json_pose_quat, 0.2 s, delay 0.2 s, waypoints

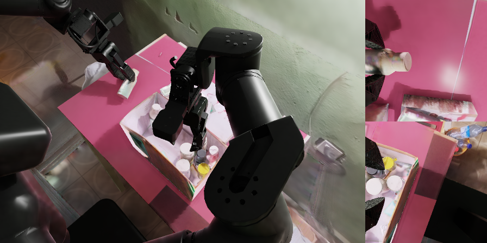R 364 -105 217, -18 -8 -98, -38 93 -1, 44. L 458 277 59, 21 -40 -89, 21 -87 44, 37. Camera 150 -336 876, 34 37 -86, 72 -70 -1
{"right": {"position": [0.364, -0.105, 0.217], "rotation": [0.095, 0.191, -0.977, 0.021], "gripper": 0.044}, "left": {"position": [0.458, 0.277, 0.059], "rotation": [0.218, 0.964, 0.127, 0.080], "gripper": 0.037}}

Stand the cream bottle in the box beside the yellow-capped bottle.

{"right": {"position": [0.364, -0.106, 0.216], "rotation": [0.096, 0.191, -0.977, 0.019], "gripper": 0.045}, "left": {"position": [0.450, 0.264, 0.081], "rotation": [0.267, 0.933, -0.023, 0.239], "gripper": 0.000}}
